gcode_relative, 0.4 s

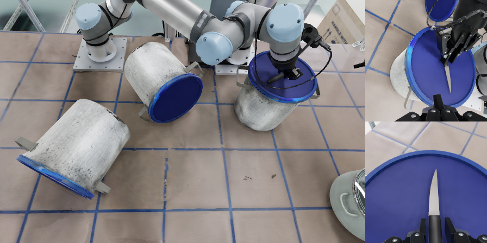R 362 417 273, -29 50 -82, 87 50 0, 27. L 450 554 401, -31 -50 -80, -83 -26 49, 1. Camera 867 4 795, -49 6 -87, 2 100 6

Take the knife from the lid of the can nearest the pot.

T1 G91 G1 X0.5 Y-0.3 Z-1.6 A0.0 B0.0 C0.0 S26.6
T2 G91 G1 X0.0 Y0.0 Z0.0 A0.0 B0.0 C0.0 S0.1
